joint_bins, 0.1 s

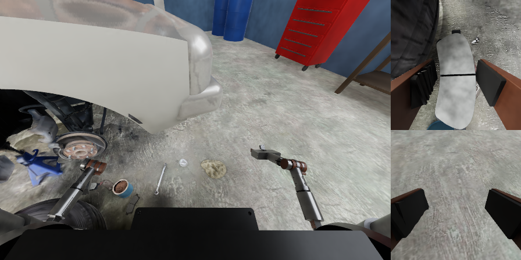R joints -101 79 112 -98 25 46 -11, 657 -451 187, 72 2 -69, 1 -100 -2, 72. L joints -82 -83 80 -89 16 91 -109, 422 691 113, -13 45 -88, 96 26 0, 49. Torso joints 19. Base. Head 0 48. Camera 153 0 969, 67 0 -74, 0 -100 1

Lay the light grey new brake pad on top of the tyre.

128 128 128 128 128 128 128 255 132 131 126 112 126 139 137 14 128 128 128 128 128 128
